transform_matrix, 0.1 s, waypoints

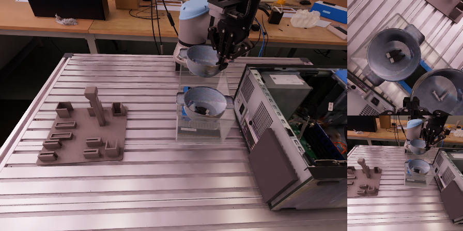R 304 42 191, -3 -2 -100, -79 -62 4, 5. Camera 760 -126 466, -68 6 -73, 4 100 5
matrix: 0.619 -0.785 -0.028 0.304 -0.786 -0.618 -0.022 0.042 0.000 0.036 -0.999 0.191; gripper: 0.005

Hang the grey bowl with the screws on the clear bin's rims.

matrix: 0.620 -0.784 -0.030 0.304 -0.784 -0.620 -0.022 0.041 -0.002 0.037 -0.999 0.191; gripper: 0.000
